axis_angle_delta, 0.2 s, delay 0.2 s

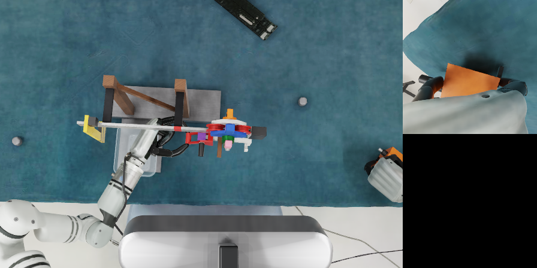R 324 -502 50, 27 -49 -83, 56 78 -28, 80, tips -1 84 129, -8 152 138, -14 82 80, -29 82 69, -48 84 66. L 389 48 182, -4 -100 4, 100 -4 -4, 26, tips -5 97 111, 14 119 137, 14 82 75, 29 81 63, 47 85 58. Camera 218 13 1135, 19 0 -98, 0 -100 0

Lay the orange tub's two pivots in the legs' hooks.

right position: 0.0 0.1 3.1; rotation: 0.64 -0.67 -0.37 0.5; gripper: 6.2; thumb: 0.0 0.0 0.0; index: 0.0 0.0 0.0; middle: 0.0 0.0 0.0
left position: 0.0 0.0 0.0; gripper: 1.0; thumb: 0.0 0.0 0.1; index: 0.0 0.0 0.0
